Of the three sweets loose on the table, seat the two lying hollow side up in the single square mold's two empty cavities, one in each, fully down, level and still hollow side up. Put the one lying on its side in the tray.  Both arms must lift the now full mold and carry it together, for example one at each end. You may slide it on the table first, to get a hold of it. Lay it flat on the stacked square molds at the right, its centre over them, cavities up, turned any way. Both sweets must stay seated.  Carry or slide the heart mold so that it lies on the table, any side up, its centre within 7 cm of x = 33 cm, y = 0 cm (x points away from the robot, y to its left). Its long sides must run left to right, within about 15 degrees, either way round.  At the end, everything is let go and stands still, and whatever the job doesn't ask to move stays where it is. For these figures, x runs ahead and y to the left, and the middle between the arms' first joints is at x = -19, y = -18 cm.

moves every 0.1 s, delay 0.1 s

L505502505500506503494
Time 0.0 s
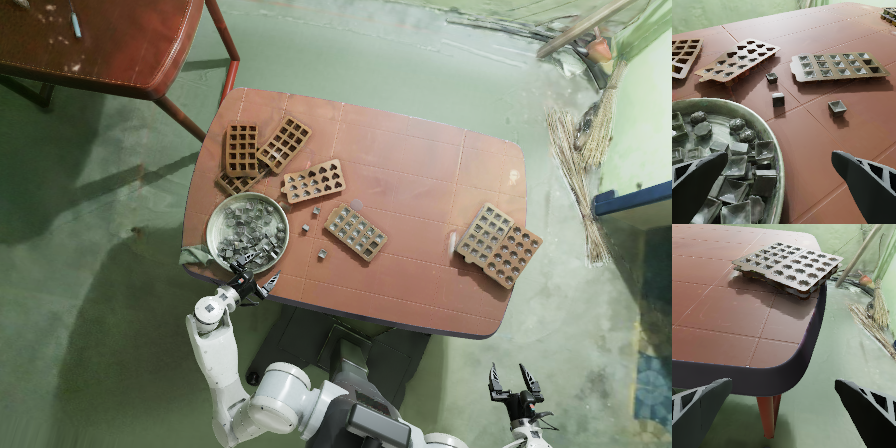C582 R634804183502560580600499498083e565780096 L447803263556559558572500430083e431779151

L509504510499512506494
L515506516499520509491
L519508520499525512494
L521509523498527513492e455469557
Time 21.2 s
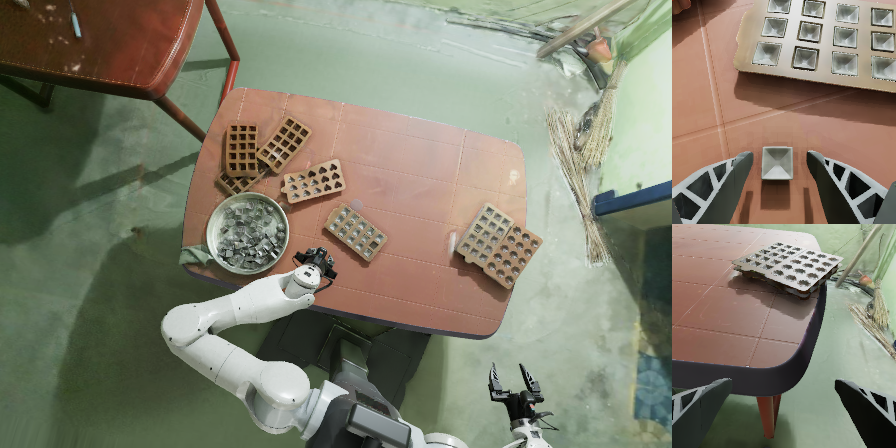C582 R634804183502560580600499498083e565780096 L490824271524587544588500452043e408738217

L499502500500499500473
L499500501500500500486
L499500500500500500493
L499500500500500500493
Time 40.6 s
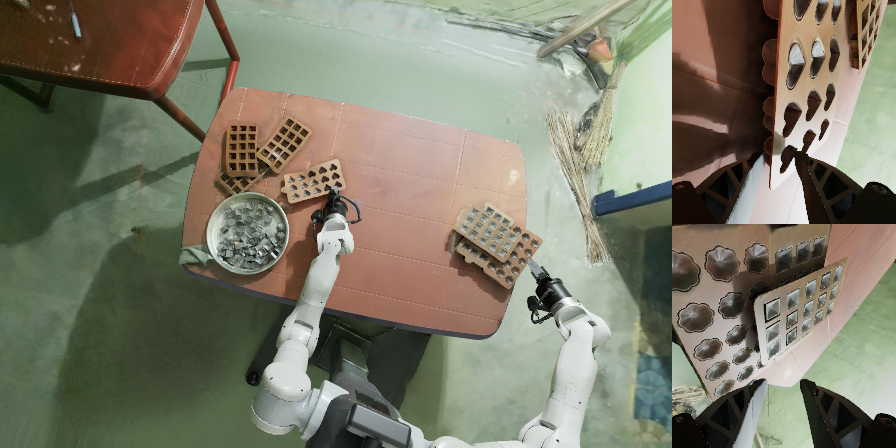C582 R655796265479561576442429541029e631745146 L502822329500558581482420557024e472794205

L499503504500500500476
L499501501500500500476
L499499500500500500488
L499499500500500500488
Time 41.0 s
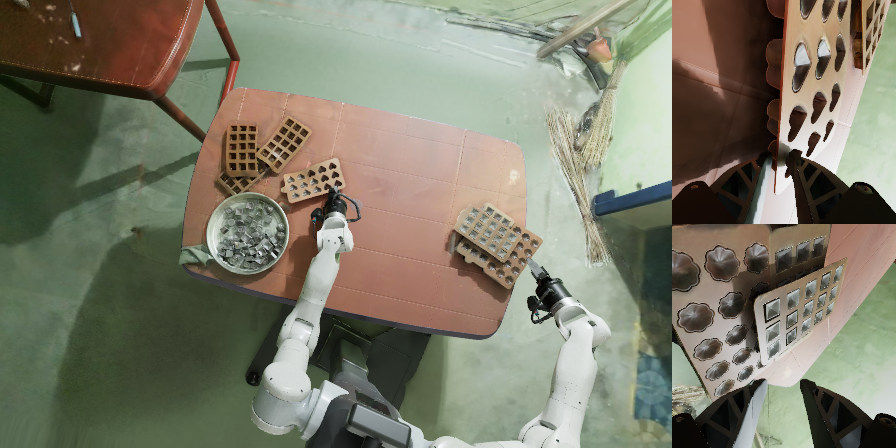C582 R655796265479561576442429541029e631745146 L502824330501558581482420557013e473794205

L499499500500500500488
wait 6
L505500495
L510499490
L515499484500501500492
L518501481
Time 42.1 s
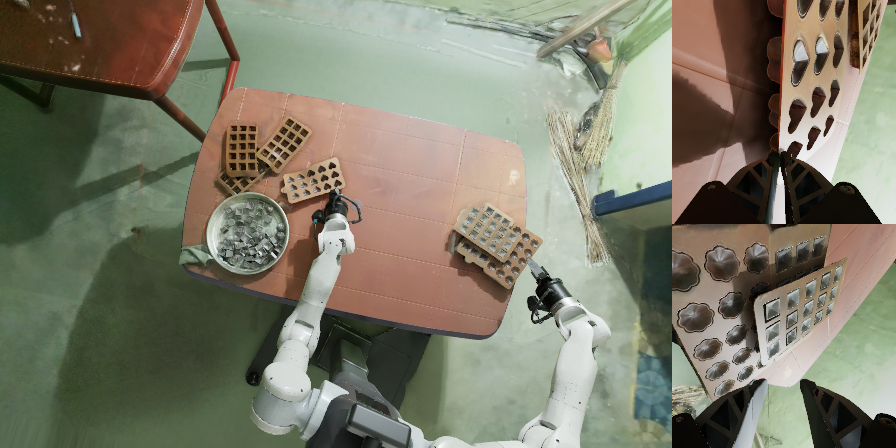C582 R655796265479561576442429541029e631745146 L503823328500558581482420557000e473795204

L519501479500502499500
L521500477
L520500476500503500500
L521500476500505500500
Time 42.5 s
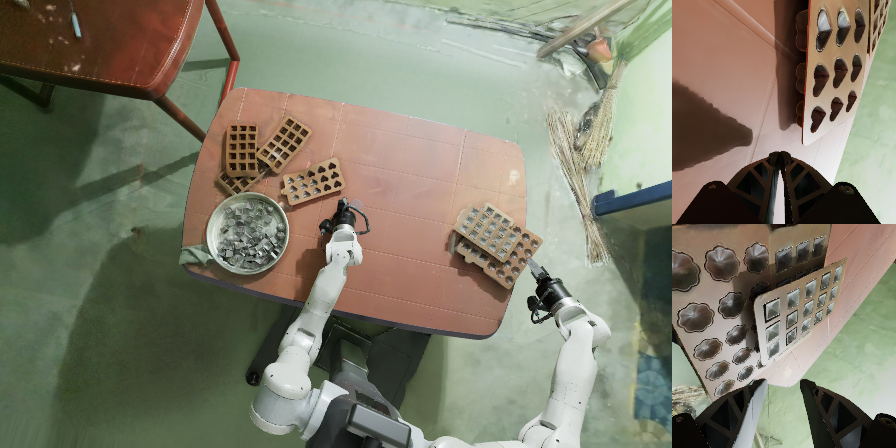C582 R655796265479561576442429541029e631745146 L511823319503558581483420558000e474796197

L520500475500505500500
L521500474500506500500e504503480
L520500474500507499500e502503479
L519500473499508499500
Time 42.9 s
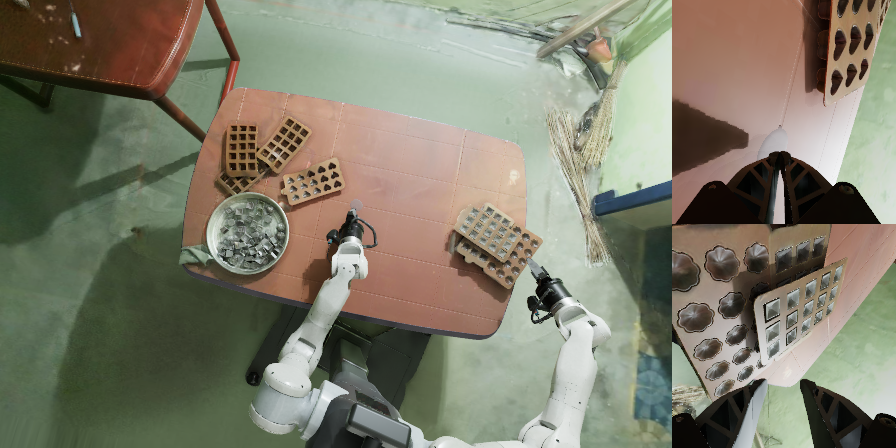C582 R655796265479561576442429541029e631745146 L518823309509558581488420558000e474798190

L519500474499509500500
L518499474500511500500
L517500473500513500500
L516500473500514500500
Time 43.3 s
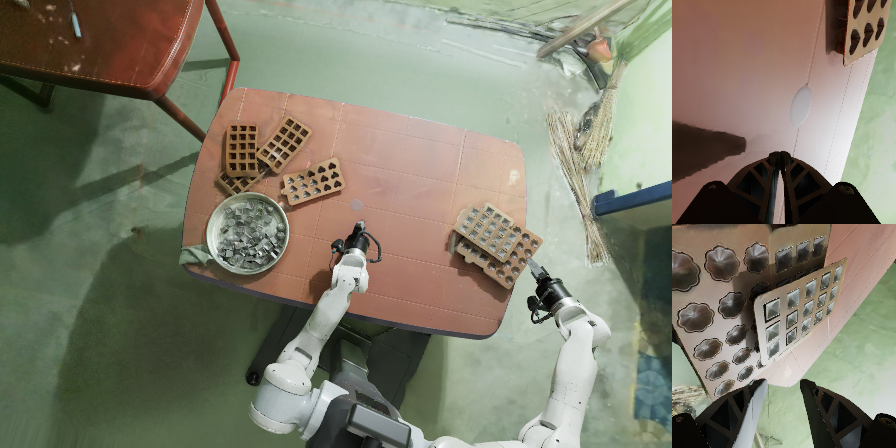C582 R655796265479561576442429541029e631745146 L526823299521558578497420560000e470798184

L515500473500517500500
L514500472500520500500
L510500477500520500500e480498494
L507501482500519500500e483498498
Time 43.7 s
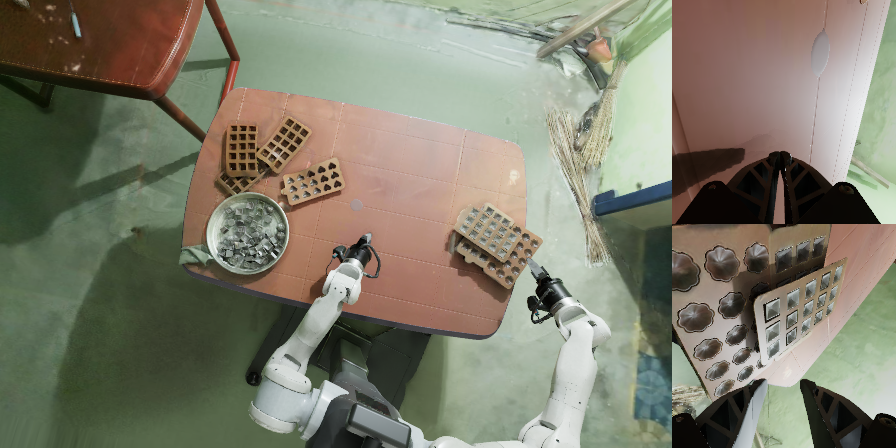C582 R655796265479561576442429541029e631745146 L532823287542558570513420559000e461798180

L504502489500514500500
L502502493500510500500
L501502497500505500500
L499502500
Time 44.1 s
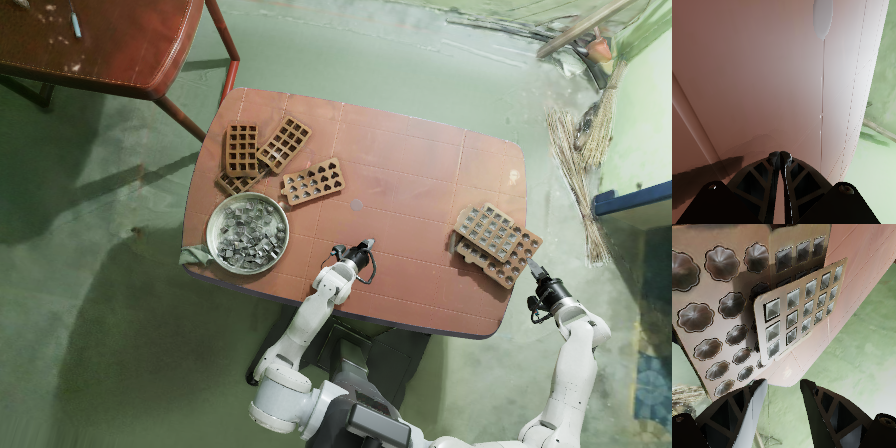C582 R655796265479561576442429541029e631745146 L534823283554558561524420555000e456797180

hold
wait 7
L493493505499500503514
L485485510498501506509
L475471520498502510512
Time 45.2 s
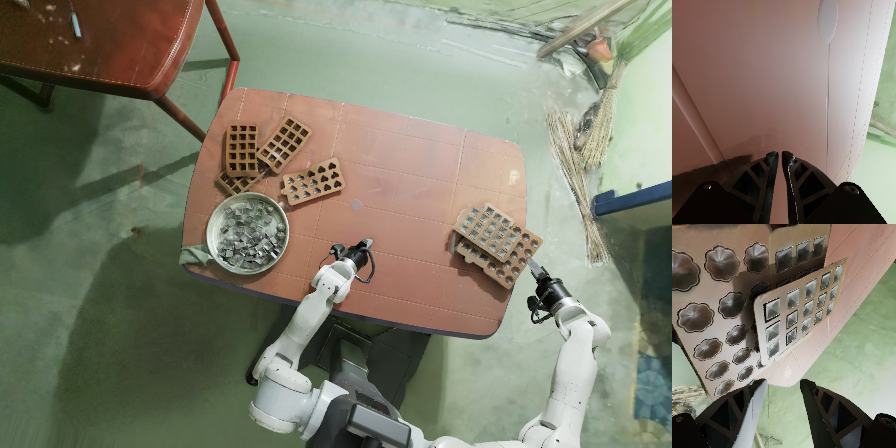C582 R655796265479561576442429541029e631745146 L532823284553561559527422557007e455797183

L468467525497502513506
L462467533497502514512
L460473535496503515509
L457484539495502517513
